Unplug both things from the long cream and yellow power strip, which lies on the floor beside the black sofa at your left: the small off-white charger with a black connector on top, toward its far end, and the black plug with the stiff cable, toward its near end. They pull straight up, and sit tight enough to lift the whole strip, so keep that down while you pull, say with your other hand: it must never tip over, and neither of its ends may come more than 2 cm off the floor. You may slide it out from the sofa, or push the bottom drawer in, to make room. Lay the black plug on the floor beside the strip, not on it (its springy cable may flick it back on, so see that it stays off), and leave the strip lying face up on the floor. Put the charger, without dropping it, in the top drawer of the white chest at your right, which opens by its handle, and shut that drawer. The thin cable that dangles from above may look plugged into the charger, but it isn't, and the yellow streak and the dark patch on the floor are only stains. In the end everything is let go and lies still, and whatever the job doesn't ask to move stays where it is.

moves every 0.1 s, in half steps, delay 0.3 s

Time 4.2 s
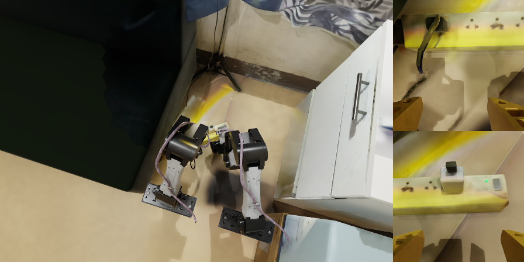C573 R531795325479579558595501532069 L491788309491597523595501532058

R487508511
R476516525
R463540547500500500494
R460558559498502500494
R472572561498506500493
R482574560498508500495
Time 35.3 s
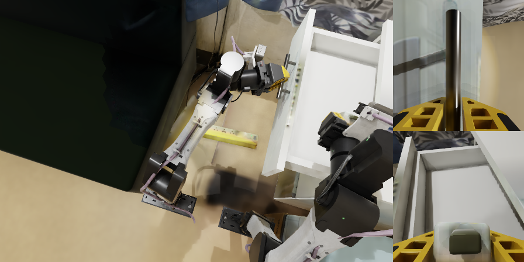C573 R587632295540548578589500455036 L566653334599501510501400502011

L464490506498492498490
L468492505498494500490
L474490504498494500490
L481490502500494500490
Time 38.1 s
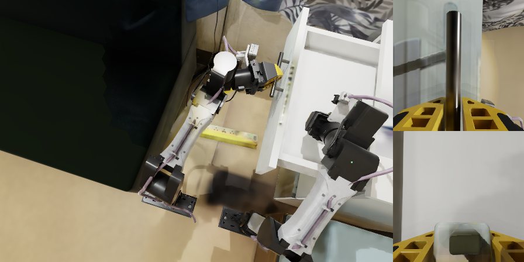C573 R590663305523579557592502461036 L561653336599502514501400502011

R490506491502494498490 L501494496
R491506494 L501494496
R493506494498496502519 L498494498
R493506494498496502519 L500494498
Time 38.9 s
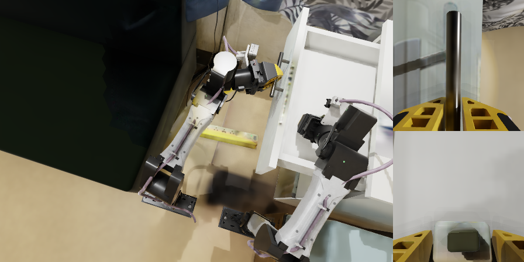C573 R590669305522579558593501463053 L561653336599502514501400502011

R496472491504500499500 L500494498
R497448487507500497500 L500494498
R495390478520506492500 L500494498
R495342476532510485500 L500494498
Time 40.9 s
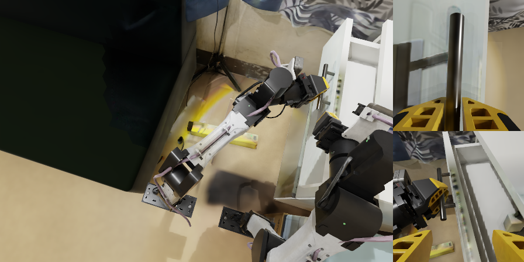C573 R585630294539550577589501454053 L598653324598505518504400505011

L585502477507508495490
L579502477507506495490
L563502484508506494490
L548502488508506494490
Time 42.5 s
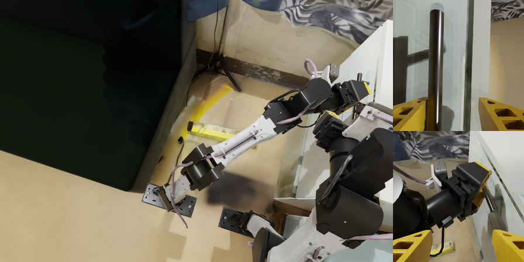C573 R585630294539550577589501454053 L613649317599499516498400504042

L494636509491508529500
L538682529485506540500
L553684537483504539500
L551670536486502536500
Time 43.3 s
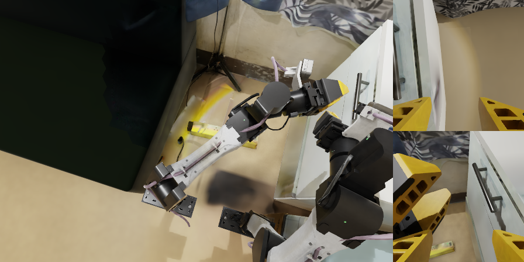C573 R585630294539550577589501454053 L588632311598485515486401495042

L521572517496500516500
L509528506501500506500
L502506500
hold
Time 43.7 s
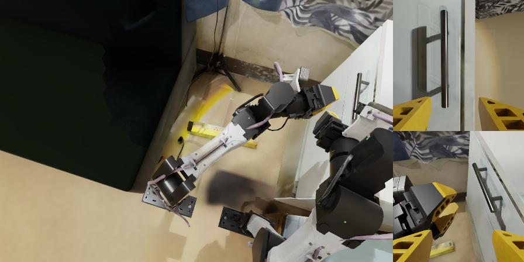C573 R585630294539550577589501454053 L593650314599500514499400502042

hold
hold
hold
hold
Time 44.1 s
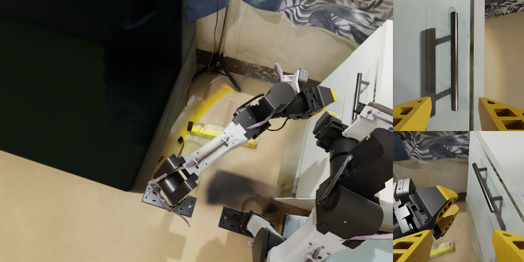C573 R585630294539550577589501454053 L594652315599501514501400501042

hold
hold
hold
hold
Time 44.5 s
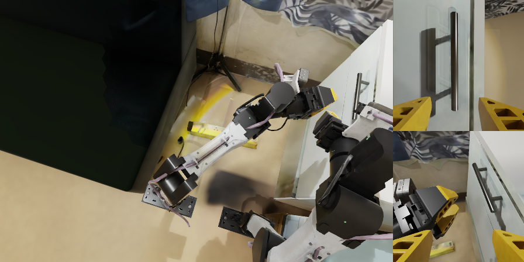C573 R585630294539550577589501454053 L594652315599501514501400501042

hold
hold
hold
hold
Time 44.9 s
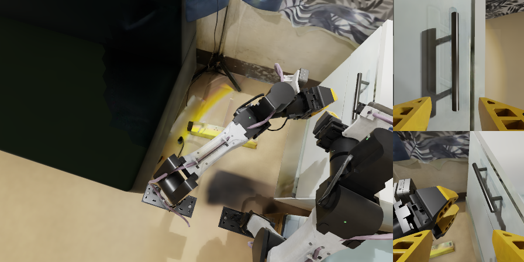C573 R585630294539550577589501454053 L594652315599501514501400501042

done
